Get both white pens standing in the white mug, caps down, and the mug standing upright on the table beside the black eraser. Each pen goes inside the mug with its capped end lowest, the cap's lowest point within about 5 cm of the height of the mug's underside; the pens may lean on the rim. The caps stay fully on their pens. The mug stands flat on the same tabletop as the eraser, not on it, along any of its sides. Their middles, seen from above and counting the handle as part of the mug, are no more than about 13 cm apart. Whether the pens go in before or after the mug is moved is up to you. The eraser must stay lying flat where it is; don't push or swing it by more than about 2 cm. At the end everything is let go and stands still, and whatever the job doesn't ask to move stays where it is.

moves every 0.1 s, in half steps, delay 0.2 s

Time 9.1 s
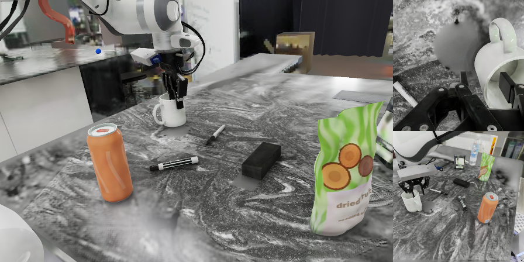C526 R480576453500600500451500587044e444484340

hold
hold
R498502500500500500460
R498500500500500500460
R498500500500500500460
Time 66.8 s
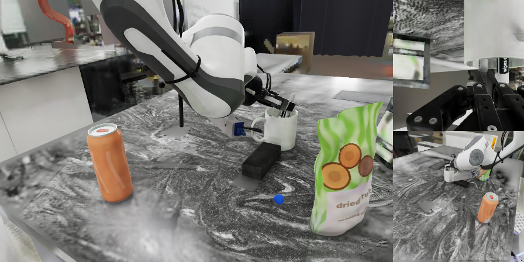C526 R556566409583547529467500594009e443475316

R500496496
R500498496
hold
hold
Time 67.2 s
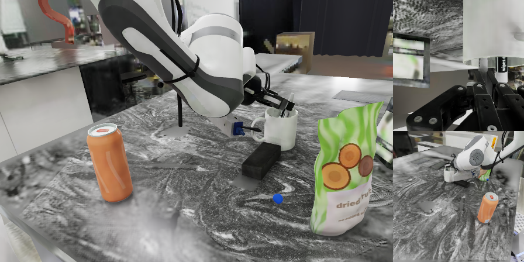C526 R555565409583547529467500594009e443475316

hold
R502498498500500500521
R502498498500500500521
R502500498500500500520
R502500498500500500511
hold
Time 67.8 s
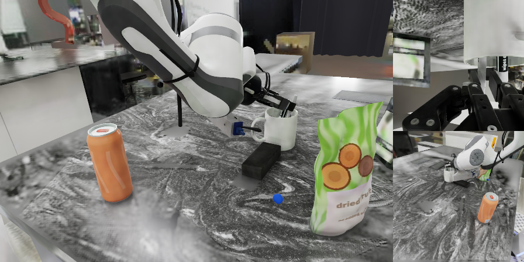C526 R555565409583547529467500594028e442475316

hold
hold
hold
hold
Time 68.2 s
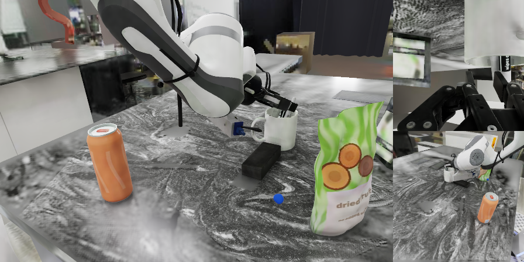C526 R556565409583547529467500594030e441475315

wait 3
R479464494
R458428486
R438396478500500500540
R425376471498498500540
R437410474498498502540
R456450480496496502540
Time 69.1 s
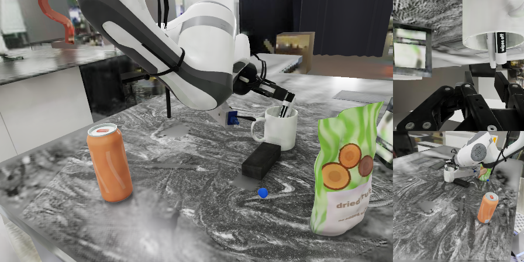C526 R551553408584546529468499595042e435474310

R475488488496496504537
R488508497495496507527
R494512505497496506518
R497508506497496506509
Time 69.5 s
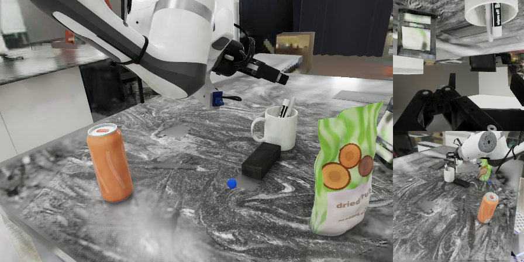C526 R546546404585544529468499595079e428473304

R499506508497496506500
R499504508497496506500
R499504508496496504500
R499504508496496504500
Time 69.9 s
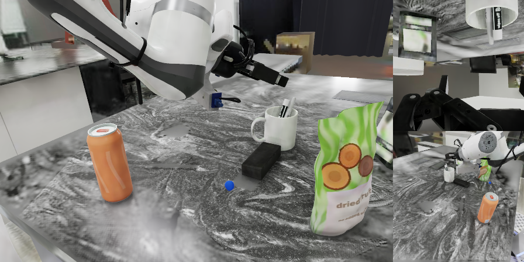C526 R545546404585545529468500595088e427473304

R499504508498496504500
R499504508498496504500
R499504508498496504500
R499504508498496504500
R499504508498496504500
R501504506
R502502504
R504502504
